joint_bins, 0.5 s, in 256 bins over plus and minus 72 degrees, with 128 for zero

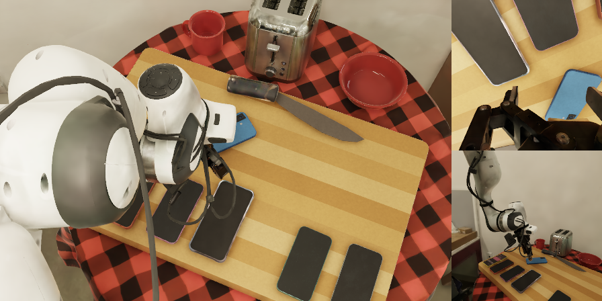R joints 35 36 -19 -126 5 169 40, 569 128 125, 19 -10 -98, 40 91 -1, 88. Camera 98 -146 1146, 43 21 -88, 44 -90 0

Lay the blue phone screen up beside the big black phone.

158 162 105 149 136 125 164 255
